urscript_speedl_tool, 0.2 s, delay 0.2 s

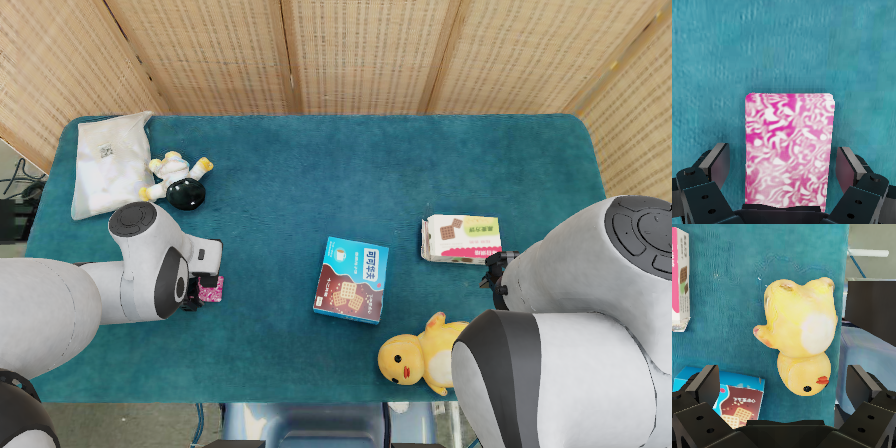R 227 574 83, 2 100 -2, 2 -2 -100, 85. L -302 860 193, 0 100 -9, -1 -9 -100, 72. Camera 876, 0 93 37, 100 0 0

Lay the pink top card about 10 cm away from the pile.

speedl(in_tool([0.000, 0.000, 0.000, 0.00, 0.00, 0.00]), a=5) # right
rq_move(0) # right
speedl(in_tool([-0.005, -0.002, -0.002, -0.02, 0.01, 0.01]), a=5) # left
rq_move(58) # left
